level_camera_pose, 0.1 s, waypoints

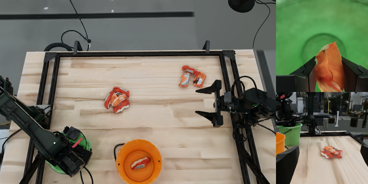R 234 835 314, -100 -1 9, 9 -3 100, 80. L -257 948 152, 6 99 16, 91 1 -42, 23. Camera 1040, 0 92 39, 100 0 0
R558709329400499509509497600080 L436737288506599516591501458023

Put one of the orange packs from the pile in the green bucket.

L435738288506599516591501458000
